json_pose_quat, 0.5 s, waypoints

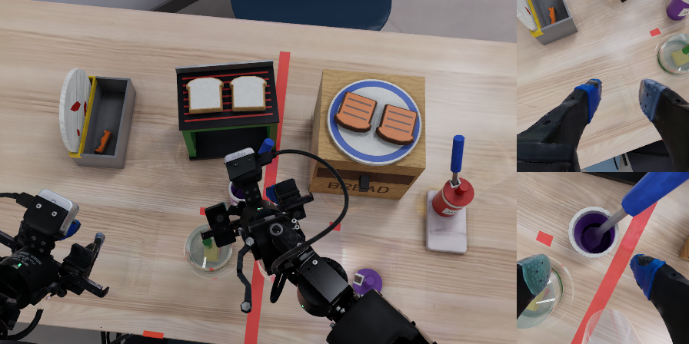R 303 38 77, 49 26 -83, 46 -89 -1, 65. L 202 238 179, 65 -23 -73, -35 -94 -1, 31. Camera 54 -10 899, 34 4 -94, 12 -99 0
{"right": {"position": [0.303, 0.038, 0.077], "rotation": [0.072, -0.929, -0.228, -0.282], "gripper": 0.065}, "left": {"position": [0.202, 0.238, 0.179], "rotation": [0.061, 0.914, -0.164, 0.366], "gripper": 0.031}}

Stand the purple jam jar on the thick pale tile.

{"right": {"position": [0.325, 0.045, 0.042], "rotation": [0.069, -0.930, -0.226, -0.283], "gripper": 0.066}, "left": {"position": [0.201, 0.237, 0.179], "rotation": [0.063, 0.914, -0.164, 0.365], "gripper": 0.032}}
